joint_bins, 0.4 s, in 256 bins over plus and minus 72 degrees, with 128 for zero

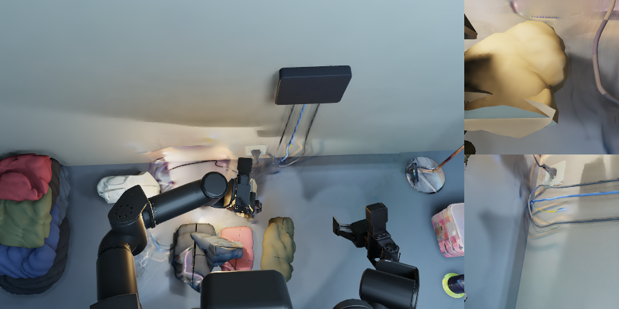R joints 23 -13 -28 -152 0 71 42, 350 -333 223, 77 21 -60, 26 -96 1, 107. L joints -64 18 -88 -78 141 31 69, 405 -26 64, 4 -8 -100, -10 -99 8, 73. Camera 42 19 1328, 41 0 -91, 0 -100 0

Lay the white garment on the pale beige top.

128 128 128 128 128 128 128 255 125 134 131 118 134 127 135 78
